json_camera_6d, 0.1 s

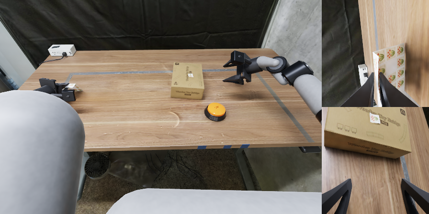R 281 -146 688, -64 9 76, 12 -97 22, 66. L -413 -96 695, 21 -44 87, -6 89 46, 7. Base. Camera 507, 0 -69 -72
{"right": {"position": [0.281, -0.146, 0.688], "rotation": [-0.757, -0.232, -0.611, 0.119, -0.968, 0.220], "gripper": 0.066}, "left": {"position": [-0.413, -0.096, 0.695], "rotation": [0.975, 0.153, -0.162, -0.063, 0.887, 0.458], "gripper": 0.007}, "base": [0.000, 0.000, 0.000]}

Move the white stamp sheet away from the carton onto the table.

{"right": {"position": [0.282, -0.147, 0.688], "rotation": [-0.757, -0.232, -0.611, 0.119, -0.968, 0.219], "gripper": 0.066}, "left": {"position": [-0.412, -0.088, 0.695], "rotation": [0.973, 0.161, -0.166, -0.071, 0.892, 0.447], "gripper": 0.040}, "base": [0.000, 0.000, 0.000]}
